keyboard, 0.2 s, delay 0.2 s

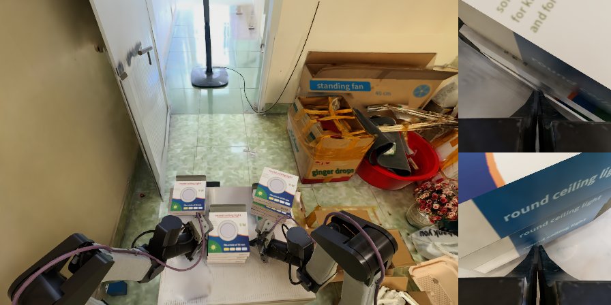R 74 817 302, -87 28 41, 43 4 90, 0. L -68 816 311, 71 52 47, 55 0 -84, 0. Camera 835, 1 75 66, 100 -2 0

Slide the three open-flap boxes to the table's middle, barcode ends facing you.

L> d3 r1 e1 l1
